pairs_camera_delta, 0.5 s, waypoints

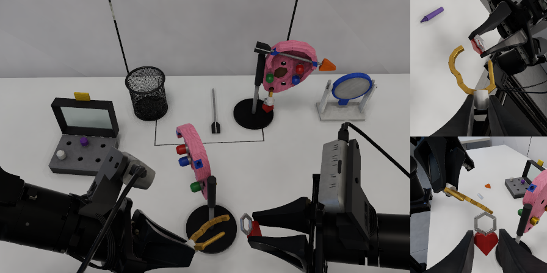R 68 118 435, -91 4 42, 26 -74 62, 25. L -31 132 403, 86 34 38, 36 11 -93, 15. Camera 623, -1 -62 -78

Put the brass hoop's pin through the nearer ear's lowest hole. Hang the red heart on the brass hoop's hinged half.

R: position x=-2 y=-5 z=-3 rotation rx=+0.4 ry=-0.7 rz=+0.7 grip=-25 | L: rotation rx=+0.0 ry=-0.1 rz=-0.1 grip=-15
